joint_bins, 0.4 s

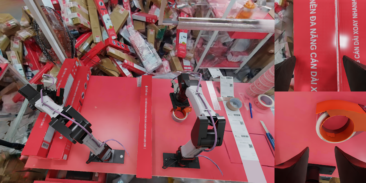R joints 4 93 77 -66 -2 -9, 281 -200 119, 13 4 -99, 22 -98 -1, 47. L joints 60 101 82 -31 37 52, 296 572 166, 78 15 -61, 0 -97 -24, 86. Camera -127 41 913, 55 2 -83, 6 -100 1

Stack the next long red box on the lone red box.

128 128 128 128 128 128 136 134 148 152 111 142 121 255
